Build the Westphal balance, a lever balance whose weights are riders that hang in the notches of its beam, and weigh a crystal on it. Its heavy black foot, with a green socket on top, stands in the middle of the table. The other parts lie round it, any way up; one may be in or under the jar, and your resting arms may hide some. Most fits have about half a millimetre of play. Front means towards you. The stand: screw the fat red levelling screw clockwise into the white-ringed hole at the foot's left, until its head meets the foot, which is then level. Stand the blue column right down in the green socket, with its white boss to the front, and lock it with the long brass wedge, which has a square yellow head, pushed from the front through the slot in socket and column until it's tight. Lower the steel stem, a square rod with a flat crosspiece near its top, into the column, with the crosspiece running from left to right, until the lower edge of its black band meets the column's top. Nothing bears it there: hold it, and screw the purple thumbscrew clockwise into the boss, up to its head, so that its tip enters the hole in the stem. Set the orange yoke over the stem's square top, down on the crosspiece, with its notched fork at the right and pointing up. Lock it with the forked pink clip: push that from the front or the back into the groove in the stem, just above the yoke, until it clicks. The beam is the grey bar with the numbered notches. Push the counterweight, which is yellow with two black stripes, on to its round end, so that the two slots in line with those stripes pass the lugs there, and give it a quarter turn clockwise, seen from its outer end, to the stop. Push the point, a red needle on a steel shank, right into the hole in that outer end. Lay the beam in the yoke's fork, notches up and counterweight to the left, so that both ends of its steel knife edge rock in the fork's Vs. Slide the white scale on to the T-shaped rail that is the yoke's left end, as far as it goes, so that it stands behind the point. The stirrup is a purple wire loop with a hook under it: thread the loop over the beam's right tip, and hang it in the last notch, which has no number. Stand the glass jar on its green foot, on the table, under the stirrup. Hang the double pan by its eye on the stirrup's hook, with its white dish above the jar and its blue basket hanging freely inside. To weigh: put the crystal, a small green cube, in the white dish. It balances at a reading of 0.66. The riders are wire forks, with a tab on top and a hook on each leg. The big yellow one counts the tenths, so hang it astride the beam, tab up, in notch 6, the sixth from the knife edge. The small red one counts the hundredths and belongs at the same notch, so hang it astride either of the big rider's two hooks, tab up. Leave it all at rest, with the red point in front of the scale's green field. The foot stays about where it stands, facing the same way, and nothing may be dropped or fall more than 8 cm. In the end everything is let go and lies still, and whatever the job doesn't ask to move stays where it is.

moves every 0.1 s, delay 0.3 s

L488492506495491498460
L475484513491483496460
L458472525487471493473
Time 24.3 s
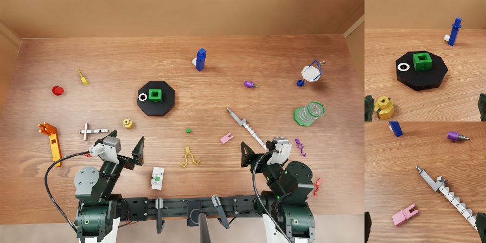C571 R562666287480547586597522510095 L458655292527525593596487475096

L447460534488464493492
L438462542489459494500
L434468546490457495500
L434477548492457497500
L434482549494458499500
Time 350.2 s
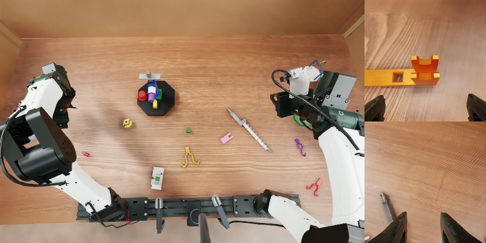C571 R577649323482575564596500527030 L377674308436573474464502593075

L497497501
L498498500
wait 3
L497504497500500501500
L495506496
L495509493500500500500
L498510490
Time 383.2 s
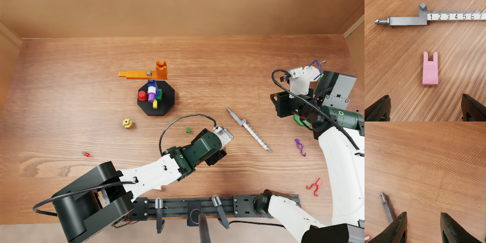C571 R577649323482575564596500526030 L534680292556570544561501421065

L499514495498503503500
L498514495498503503500
L498514495498503503500
L498514494498503503500
L498514494497503503500
L498515494497503504500
L498515495497503504500
L498515495497503503500
L498514495498503503500
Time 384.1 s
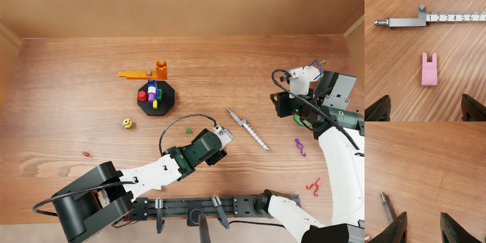C571 R577649323482575564596500526030 L535680292557570544561501421065

L498515494497503504500
L498515494497503504500
L498514494497503503500
L498514495498503503500
L498514494497503503500
L498515494497503504500
L498515494497503504500
L498514495497503503500
L498514495498503503500
L498514494497503503500
L498515494497503504500
L499509496498502502500
L500504498499501501500
L499504498
L500505498
L500505497
L500505497
L500505497
L500505497
L499506497
L499506497
L499506497
L499506497
L499506497
L499506497
L499506498
L499505498
L499505498
L499505498
L499505498
L499505498
L499505498
L499505498
L499504499
L499503499
L499502500
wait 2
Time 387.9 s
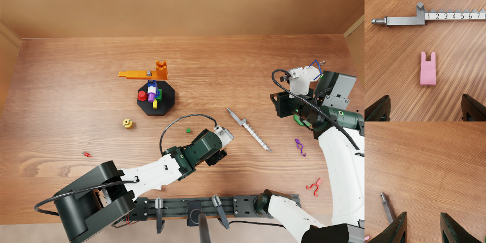C571 R577649323482575564596500526030 L535681292557570543560500420065

L498504499
L498506498500501502500
L497508497499502502500
L497509496499502502500
L497507497
L497506498
L497505498
L497504499
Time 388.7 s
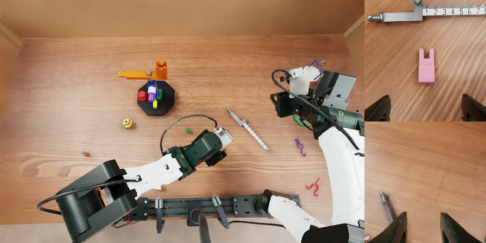C571 R577649323482575564596500526030 L535682291556571542559500419065

L497504499
L497504499
L497504499
L497503499
L497503499
L497503499
L497503499
L497503499
L497503499
L497503499
L498502499
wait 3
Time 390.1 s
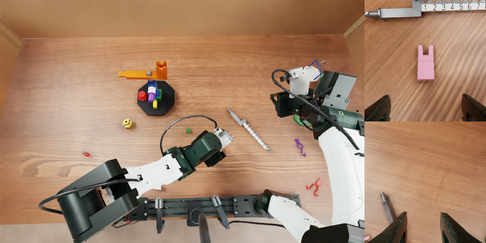C571 R577649323482575564596500526030 L534683291556572541559501419065

L504506503500500501500
L508510506
L511512507499501502500
L513503508
L516495511502501497500
L515494511502500497500
L514497510
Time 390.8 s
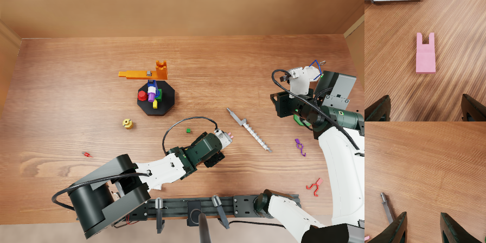C571 R577649323482575564596500526030 L534689290553575539558501419065

L514497510
L514496510502500497500
L514495510502500497500
L512493509501500497500
L511491508
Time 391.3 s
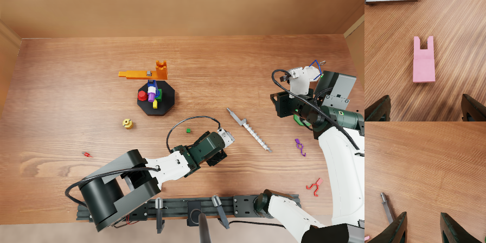C571 R577649323482575564596500526030 L537692292553575539558501418065

L511490507502500497500
L510490506502500497500
L509491507
L508491507
L508491507
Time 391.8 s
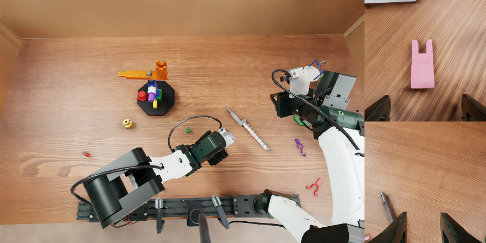C571 R577649323482575564596500526030 L538693292554575538557501418065

L508491507
L508491507
L508491506
L508493505
L505495503
L503497503
L503497503
L503497502
L503497502
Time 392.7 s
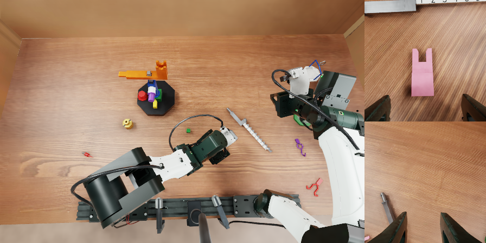C571 R577649323482575564596500526030 L539691293555574539557501418065

L503497502
L503497502
L503497503
L503497502
L502498501
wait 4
L502502503
L504505504
L505507504
L504507503
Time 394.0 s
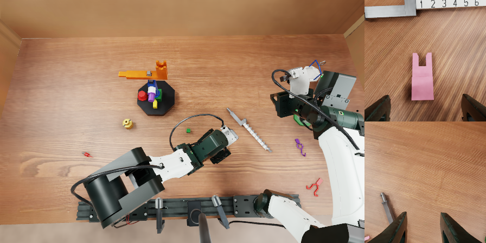C571 R577649323482575564596500526030 L540690294556573539557501418065

L505506503
L505506504
L504505503
L501503502
hold
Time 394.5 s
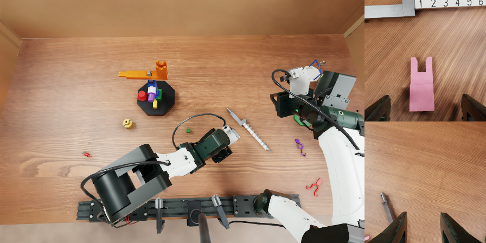C571 R577649323482575564596500526030 L542693295555573539557501418065

hold
hold
L500500501500500500460
L500500501500500500460
L500500501500500500465
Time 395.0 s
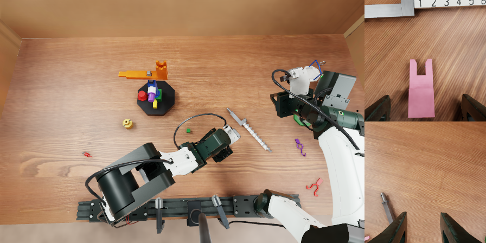C571 R577649323482575564596500526030 L543694296555573539557501418065

L500500500500500500484
L499501500500500501490
L499501500500500501490
L499500500500500500490
hold
